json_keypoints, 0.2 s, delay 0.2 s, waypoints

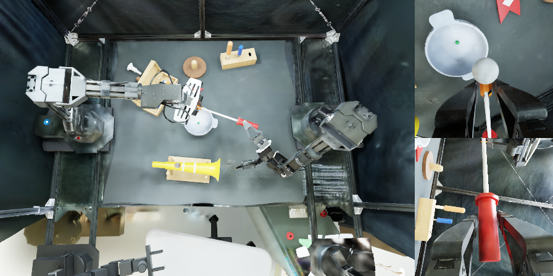R -22 -155 165, 75 65 10, -25 13 96, 21. L 44 17 163, 17 -22 -96, 89 -38 25, 14. Camera -266 -8 1058, 21 -1 -98, -1 -100 1
{"right": {"points": [-111.8, -233.4, 152.6, -16.8, -157.7, 145.1, -27.0, -152.3, 184.9]}, "left": {"points": [23.6, 43.6, 277.9, 59.6, 10.2, 167.1, 28.9, 23.2, 158.5]}}

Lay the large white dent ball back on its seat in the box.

{"right": {"points": [-115.5, -247.9, 152.4, -23.5, -170.3, 155.4, -28.6, -167.6, 174.6]}, "left": {"points": [23.7, 43.2, 280.2, 52.2, 11.9, 167.4, 34.2, 19.3, 162.6]}}
